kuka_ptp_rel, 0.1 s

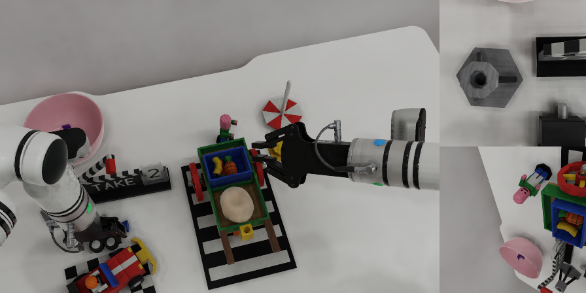R joints 10 88 -119 -98 89 28 86, 385 -65 217, 51 73 -45, -77 16 -62, 14. L joints -50 -101 121 49 -56 -75 -25, 372 215 44, -1 0 -100, -6 -100 0, 59. Camera 111 68 804, 45 -11 -89, -25 -97 0

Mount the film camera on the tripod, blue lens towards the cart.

R: GRIP(13.2)
L: PTP_REL {A1 -0.12, A2 -0.39, A3 0.04, A4 -0.91, A5 0.08, A6 0.53, A7 0.36}
L: GRIP(59.7)
